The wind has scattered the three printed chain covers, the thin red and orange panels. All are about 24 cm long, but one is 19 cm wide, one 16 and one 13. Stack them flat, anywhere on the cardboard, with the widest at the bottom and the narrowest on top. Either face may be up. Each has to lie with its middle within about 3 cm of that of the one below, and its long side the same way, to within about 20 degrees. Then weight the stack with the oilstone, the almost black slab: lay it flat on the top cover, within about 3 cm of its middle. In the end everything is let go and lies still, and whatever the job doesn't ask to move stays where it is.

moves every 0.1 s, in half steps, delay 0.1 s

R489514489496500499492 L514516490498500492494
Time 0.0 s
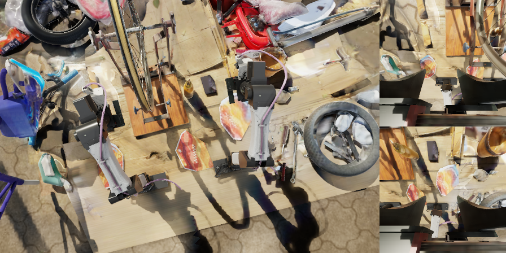C581 R551740321489589544597501524087 L418739290489588546597500524087

R479528477491502498492 L527532478496502485494
R469540465489504499481 L543544467498504478488
R463538458491504498485 L556540463503504474491
R468532459493506498492 L556532463505502474495
R468534459493508498483 L559534465506500471489
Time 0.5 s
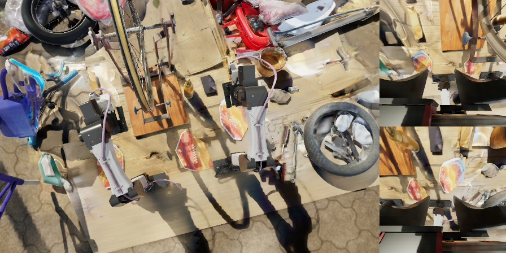C581 R546749315489593535597502524065 L424749285499592539597491522073

R468540459493508496483 L559542467506500469489
R467544455491508496491 L563546464503500466494
R477528469495508497500 L547526476505500474500
R477528469497510497483 L548526478505498474490
R472534466497508497483 L551532475507498473490
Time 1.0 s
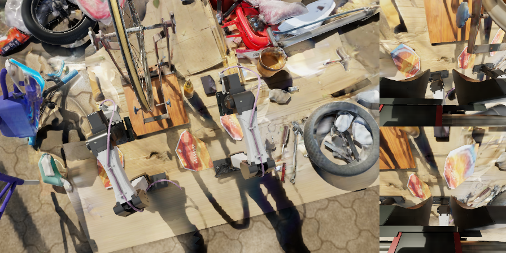C581 R539758307492596527597502523045 L433760278515592537595476521060

R467544455493508498491 L561544466503498468494
R479530469496508499500 L548526478506498476500
R479530469496510499484 L546528479505498474490
R474536466496508499484 L550534478505498472490
R469546455493506498491 L557546467502500468494
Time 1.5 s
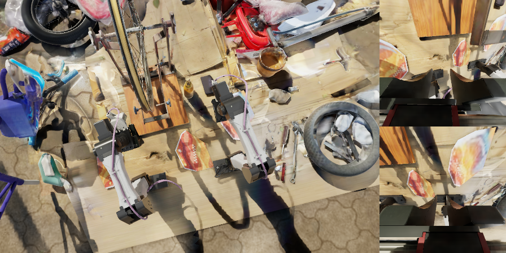C581 R534766300494598521598501520025 L441769272527589536591464521048

R477532469498506499500 L544528479504498476500
R479530469498508499488 L545528481503498474491
R476536465498508499489 L549536482505498472491
R471546454493508498500 L559548473501500466494
R479532469495508497500 L545528483501498475500
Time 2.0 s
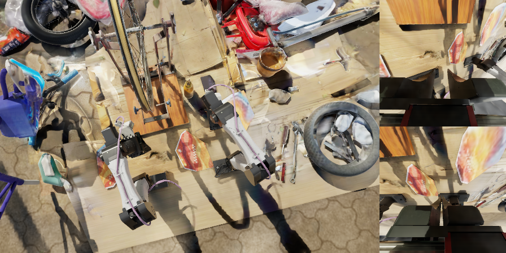C581 R528776292496599514598501520001 L449780266541585533584451522034

R479534469496508499496 L548526486503500472500
R473542464496508499500 L555534489504502470500
R470552452491506498500 L565546480498504463500
R467554449491508498500 L570540484497508461500
R465556448489510499500 L573534488497512461500
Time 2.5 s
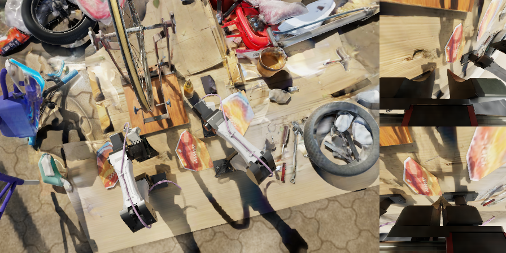C581 R523787283499600507598499518000 L459792261555578530575438522033

R466556447487510497500 L572528490497512459500
R472558454489510499500 L570522491494512462500
R478554465491508498500 L567516494495510466500
R486546471494506500500 L560510493494508471500
R487538477494506500500 L552506492492506473500
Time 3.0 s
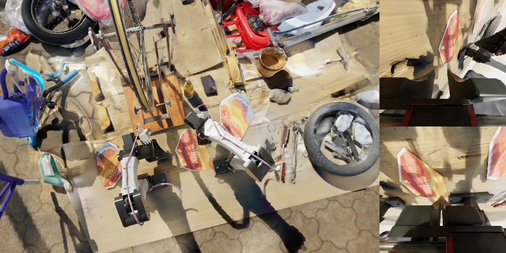C581 R517799275501600502599498516000 L471802259571567523565426515033

R493524483496504499500 L537498492492502479500
R495520489 L530498496493500483500
R496520493 L527498501495500489500
R496520493 L527500499495500489500
R496518495 L524500497493498491500
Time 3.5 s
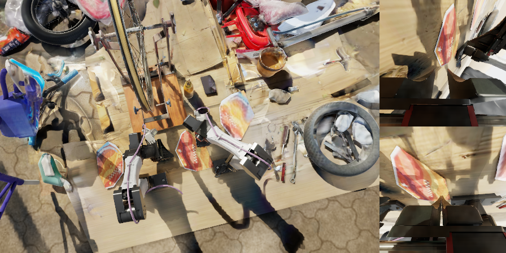C581 R516804273502600501599498513000 L476804260575562521561422514033

R496518495 L524502497493498491500
R496518495 L522502498493498491500
R498518494 L520504497492498492500
R498512494 L515500496492498494500
R498506494 L511496495494498493500
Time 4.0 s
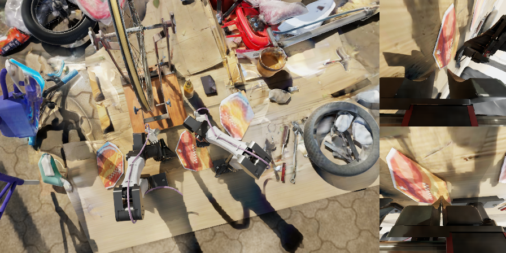C581 R516807273502600501599498513000 L479806260576561521559421514033

R496502495 L507494496496498495500
R496502495 L507494496
R496502495 L506494498
R496502495 L506494498
R496502495 L506492500
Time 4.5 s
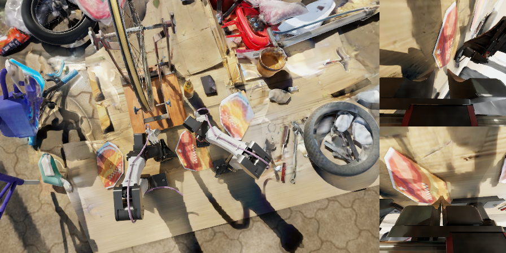C581 R517807273502600500599498513000 L480807260577561520559421517033

R497502497 L506494498
L506492500
L506492498
L506492498
L506492498
L506492498
L506494498
L506494498
L504494501
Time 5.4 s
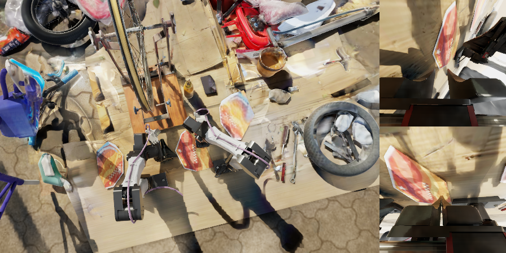C581 R516808272502600500599498514000 L480807259577561520559421517033

L504494501
L504494501
L504494501
L504494501
L504494501
L504494499
L502496499
hold
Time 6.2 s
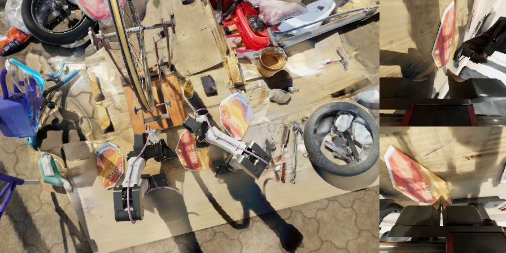C581 R516808272502600500599498514000 L480806260577560520558420517033

hold
hold
R500506500
R498512499
R499512498
R501512498
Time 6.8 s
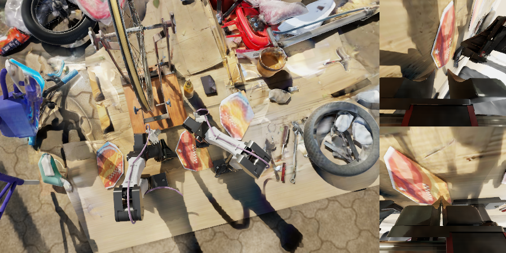C581 R516809272502600500599498514000 L481806260578560520557420517033

R499514498
R499512498
R499514498
R499514498
R499512498
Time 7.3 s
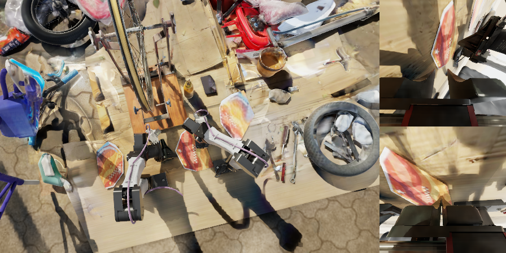C581 R516812272502600500599498514000 L481806260578560520557420517033

R502512499
R500514500
R502512499
R502512499
R500514500
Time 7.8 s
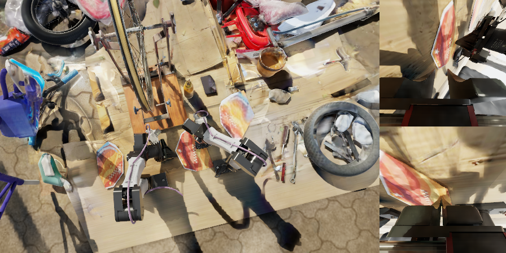C581 R516815271502600500599498514000 L481806259578560520557420517033

R502512499
R502512499
R500500500
hold
R500498500
R501496502
R501494502
R501492502
R499494502
R497496505
R497500505
R499500504
R501498502
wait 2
L500506500
L499512498
L499512498
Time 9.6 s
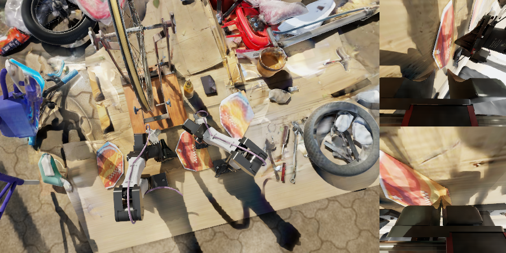C581 R515816272502600500599498514000 L481806259578560520557420517033

L498514499
L498516501
L498514501
L498514499
L498516501
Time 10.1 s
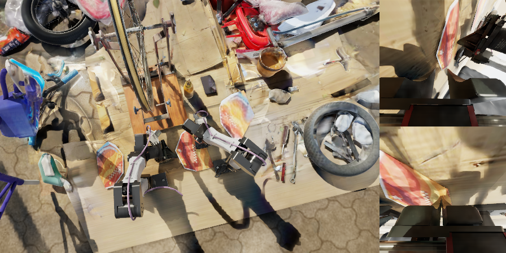C581 R515816272502600500599498514000 L481809259578560519557420518033

L498514501
L498514501
L499516502
L498514501
L498514501
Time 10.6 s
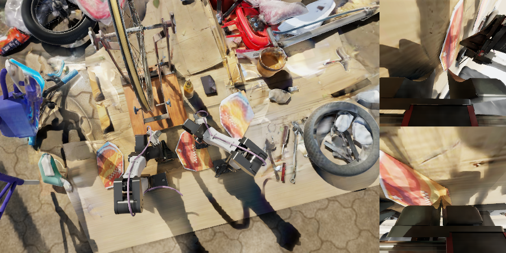C581 R515816272502600500599498514000 L481812259578560520557420517033

L497516503
R500500500 L500500500500500500500
L500500500500500500500
hold
L499502504
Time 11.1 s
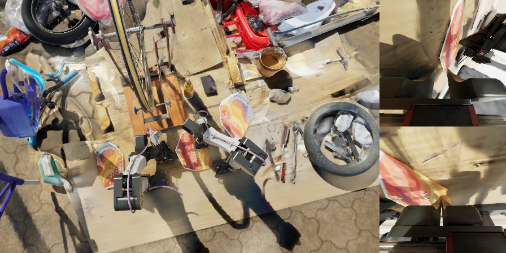C581 R515816272502600500599498514000 L481812258580558519555418517032

L517502510
L537502514
L549502513494496502500
L551504513488492503500
L531506508485488504500
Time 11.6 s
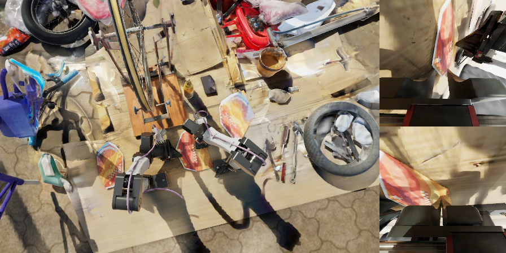C581 R516816272502600500599498514000 L487812261581556520555417509033

L516504506487490504500
R494502500 L505504505490494503466
R494502500 L505502505497496503466
R494502500 L510490507501500496485
R492502500 L513486509505504495491
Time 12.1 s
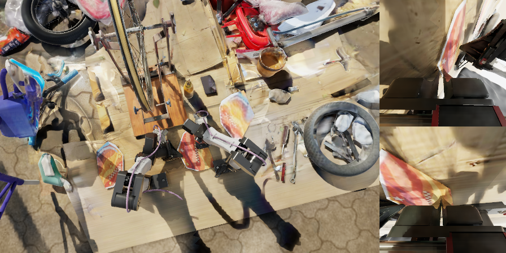C581 R517815272504600501599496514000 L489815261577561520557420520009

R492502500 L511486509505504495491
R492502500 L511486509505504495491
R494480500 L503478510506504492491
R496458501 L495472512507504490491
R495430505 L491456511511504480491
R486408518507500510500 L486446518518504476492
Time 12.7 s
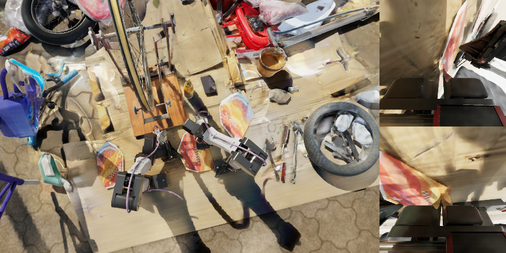C581 R518813270506600497599494514000 L489813259579558518554419523007

R481416522508500514500 L489450522523506479494
R487414520508500512515 L489442520526506474495
R495406518507500509515 L487430520527506470495
R493406521507500510526 L487426520528504465496
R489414522507498510516 L491428519531506464500
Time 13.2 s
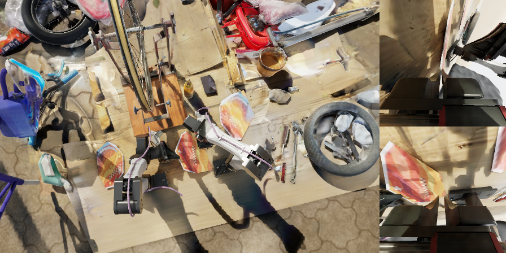C581 R518797270505600497599495514018 L486805259588543521539410521003

R493444519507498509509 L494446516526506474500
R492468515507498509500 L498460515520506484500
R497480511506500507500 L499472517516504491498
R497480511506500507500 L499478517513502494498
R497480511506500507500 L497482519512502497498
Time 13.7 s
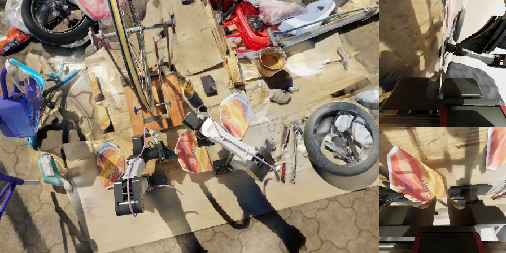C581 R518791271504600498599497514029 L485799259593531523528405515002

R497480511506500507500 L497484519512502499498
R497482511506500507500 L497484519512500499498
R497482511506500507500 L497484519510500499498
R496484509504498505500 L497484519510500497498
R498486507 L497484519510500497498
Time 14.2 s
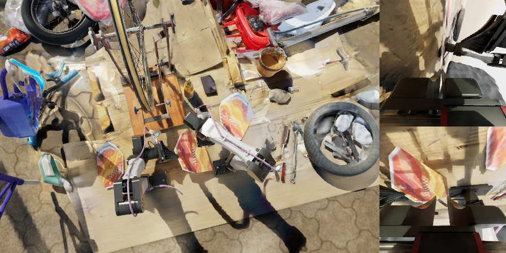C581 R518790272502600499599498514029 L485799259593530523528405513002

R498486507 L497484518510500497498
R498488507 L497486518508500498498
R496488507 L497486518508500498498
R496488507 L497486518508500498498
R496488507 L497486518508500498498
R496488507 L497486518508500498498
R496488507 L498488515508500500498
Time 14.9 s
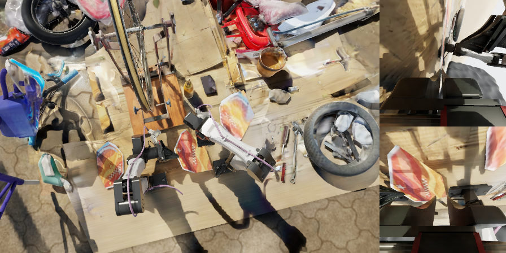C581 R518790272502600499599498514029 L485799260593529523527404512002

R497490505 L498492509
R501494502 L499496504
L499496504
L499496504
L499496504
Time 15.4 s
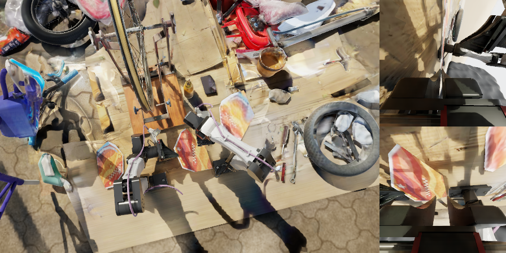C581 R517789273501600500599499514029 L485798261593529523527404511002

L499496504
L499496504
L499496504
hold
hold
hold
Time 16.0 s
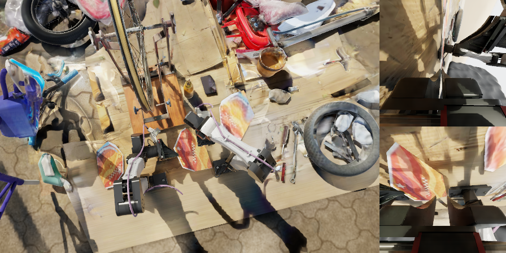C581 R517788273501600500599499514029 L485797261593528524527404510002

hold
R518496512502502499500 L503492520496496495498
R536492523 L509484539493492490498
R555488532506502500500 L531492550483488490498
R567488537506498500500 L552504544466484491498
R563492532506496500500 L553522525448482494498
R569496531505494496500 L557538519441476498498
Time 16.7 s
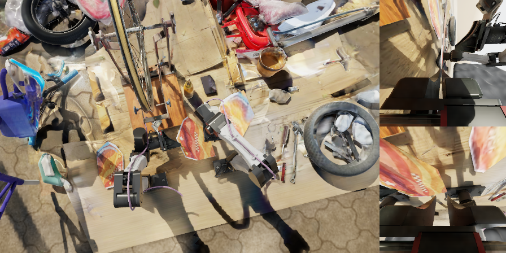C581 R526785279498600503600501508029 L489792274593520529523403492002

R575496531507492494500 L562540528455474502498
R581494531507492494500 L570540534464474506498
R584494533507492494500 L571538538469474507499
R584492533507492494500 L574528550479476506499
R582490533507490496500 L574520556487478506499
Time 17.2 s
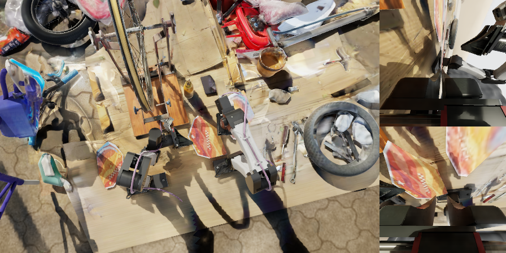C581 R541783286498600508600502504029 L504796277592525529524403508002

R582488533509490495500 L576518556489482505499
R580486534510488497500 L575516552491486505499
R578486534510488497500 L577514551493490504499
R551492525506488498500 L550516536493490504499
R544496523506488500500 L550518536493492506499
